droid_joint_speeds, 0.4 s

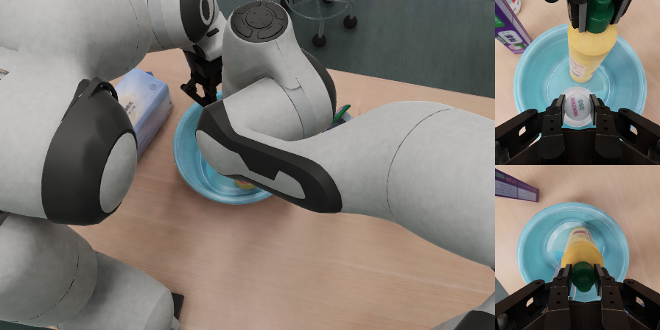R joints 44 -7 2 -140 2 136 114, 335 98 231, 2 5 -100, -91 42 0, 27. L joints -11 -1 6 -138 -22 120 95, 409 156 185, -28 -30 -91, -76 65 1, 29. Camera -59 11 1061, 37 8 -92, 21 -98 0

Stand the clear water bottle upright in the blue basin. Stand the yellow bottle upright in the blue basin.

[-0.03, 0.00, 0.03, 0.00, 0.00, 0.00, 0.00, 1.00, -0.02, 0.00, 0.02, 0.00, 0.00, 0.00, 0.00, 1.00]
